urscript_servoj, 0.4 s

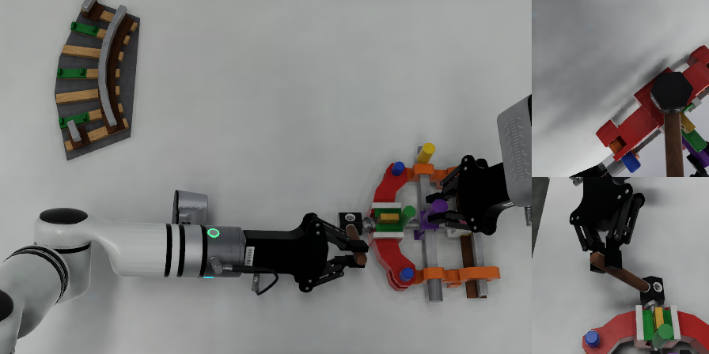R joints 38 73 43 64 -65 59 -90, 331 -193 102, 0 52 -85, 100 1 1, 18. L joints -46 -127 -17 1 -7 -76 4, 277 -92 96, 4 -97 -24, 77 -13 62, 13. Camera 110 14 790, 35 0 -93, 0 -100 0
servoj([0.6579, 1.2766, 0.7502, 1.1126, -1.1308, 1.0251, -1.5631]) # right
rq_move(184) # right
servoj([-0.8114, -2.2116, -0.2882, 0.0141, -0.1292, -1.3285, 0.0615]) # left
rq_move(204) # left

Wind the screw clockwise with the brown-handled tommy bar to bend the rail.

servoj([0.6674, 1.2801, 0.7420, 1.1041, -1.1352, 1.0334, -1.5562]) # right
rq_move(255) # right
servoj([-0.8311, -2.2590, -0.0393, 0.0873, -0.2896, -1.3221, 0.3063]) # left
rq_move(255) # left
